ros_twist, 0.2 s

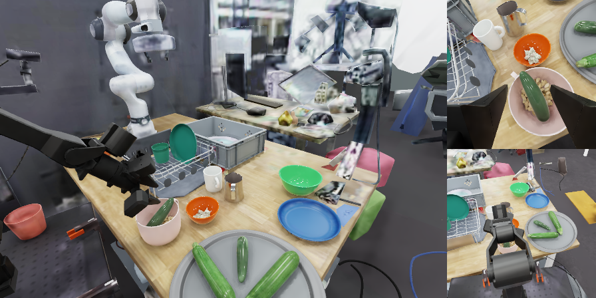R 363 26 146, 64 0 -77, -29 -93 -24, 58. Camera 235 -519 529, 51 74 -43, 81 -58 -4

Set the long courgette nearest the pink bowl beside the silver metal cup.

twist: {linear: {x: 0.001, y: -0.003, z: 0.005}, angular: {x: -0.02, y: 0.01, z: -0.04}}
gripper: {position: 0.058}
